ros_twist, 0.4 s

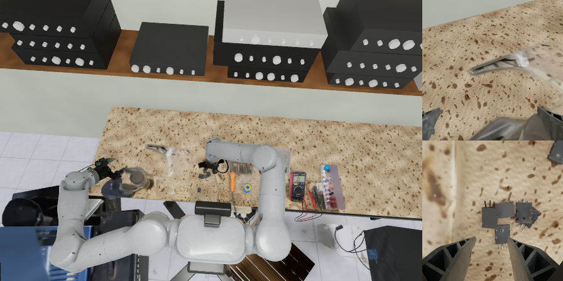R 403 27 63, -5 12 -99, -34 93 13, 28. L 350 495 177, 69 -41 -60, -50 -87 1, 83. Camera -89 15 1324, 48 1 -88, 6 -100 2

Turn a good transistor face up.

right_twist: {linear: {x: 0.000, y: 0.001, z: -0.050}, angular: {x: 0.00, y: 0.00, z: 0.00}}
right_gripper: {position: 0.028}
left_twist: {linear: {x: 0.000, y: 0.000, z: 0.000}, angular: {x: 0.00, y: 0.00, z: 0.00}}
left_gripper: {position: 0.083}
